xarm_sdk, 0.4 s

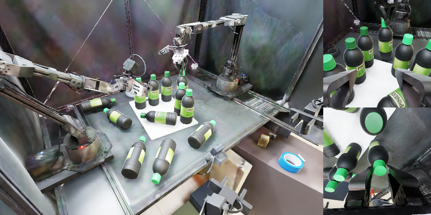R 79 -125 209, -8 -7 -99, 52 -86 2, 28. L 56 128 214, 20 -92 -33, -98 -22 1, 66. Camera -570 479 604, 66 -47 -59, -58 -82 0
right.set_servo_cartesian([79.1, -124.6, 209.0, 178.9, 6.3, 31.1])
right.set_gripper_position(362)
left.set_servo_cartesian([55.8, 127.7, 214.2, 177.7, -71.0, -75.2])
left.set_gripper_position(841)

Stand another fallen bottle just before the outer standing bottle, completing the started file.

right.set_servo_cartesian([75.7, -115.7, 215.9, 179.7, 5.6, 30.7])
right.set_gripper_position(0)
left.set_servo_cartesian([55.9, 127.4, 214.4, 177.4, -71.0, -74.8])
